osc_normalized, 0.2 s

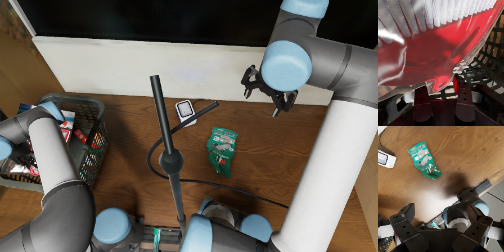R 276 -203 576, 0 0 -100, -66 -75 0, 85. L 181 577 261, -19 -8 -98, -13 -99 11, 36. Camera -145 -12 1081, 55 2 -83, 5 -100 1

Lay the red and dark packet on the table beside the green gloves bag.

[0.000, 0.000, 0.000, 0.000, 0.000, 0.000, -1.00, 0.025, -0.151, 0.253, -0.012, 0.015, 0.001, 1.00]
